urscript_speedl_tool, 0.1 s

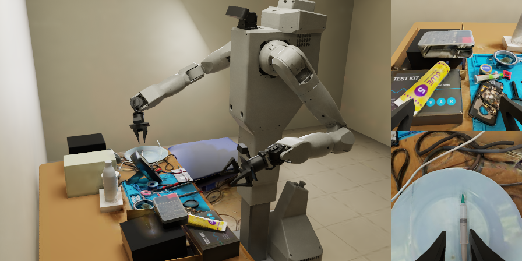R -288 790 2002, 16 80 -58, -99 13 -9, 25. L 122 686 1359, -89 33 -32, -34 -1 94, 89. Camera 884, 0 34 94, 100 0 0

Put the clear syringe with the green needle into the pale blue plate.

speedl(in_tool([-0.004, 0.010, -0.075, 0.00, 0.00, 0.00]), a=5) # right
rq_move(183) # right
speedl(in_tool([0.000, 0.000, 0.000, 0.00, 0.00, 0.00]), a=5) # left
rq_move(2) # left
